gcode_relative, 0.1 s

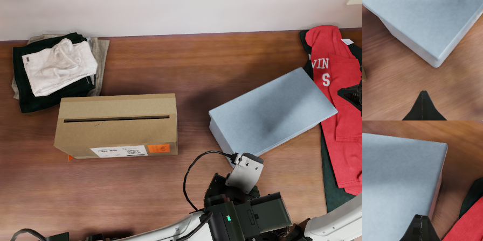R 383 -422 179, 53 59 -62, 66 -74 -14, 0. L 171 -94 175, 61 -19 -77, -42 -90 -11, 0. Camera 71 20 798, 38 1 -93, -4 -100 -2

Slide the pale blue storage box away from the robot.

T1 G91 G1 X4.9 Y-5.1 Z-15.7 A-2.3 B1.7 C3.0 S0.0
T2 G91 G1 X4.2 Y-19.3 Z-14.8 A0.8 B2.8 C-1.4 S0.0
